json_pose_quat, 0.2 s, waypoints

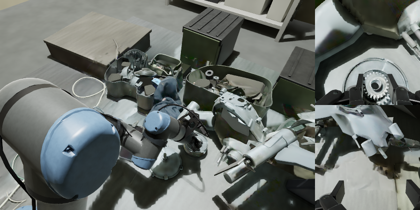R 379 -386 412, 47 2 -88, 4 -100 0, 88. L 605 133 64, 56 -32 -77, -50 -87 0, 36. Camera 136 0 822, 52 39 -76, 60 -80 1
{"right": {"position": [0.379, -0.386, 0.412], "rotation": [0.006, -0.970, -0.018, -0.240], "gripper": 0.088}, "left": {"position": [0.605, 0.133, 0.064], "rotation": [0.087, 0.908, -0.242, 0.330], "gripper": 0.036}}

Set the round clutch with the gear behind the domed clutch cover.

{"left": {"position": [0.606, 0.133, 0.063], "gripper": 0.055}}
